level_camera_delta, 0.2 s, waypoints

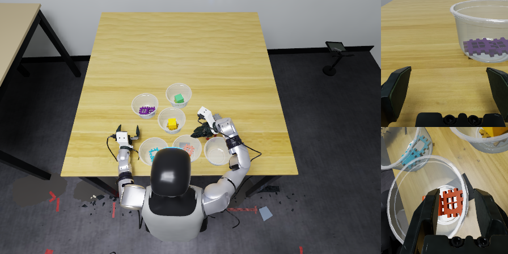R 30 908 441, -77 63 6, 39 40 83, 35. L -304 983 512, 0 6 100, 100 6 0, 82. Camera 1028, 1 89 46, 100 -1 0

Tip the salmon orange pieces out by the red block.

R500500500500500500501 L500500500
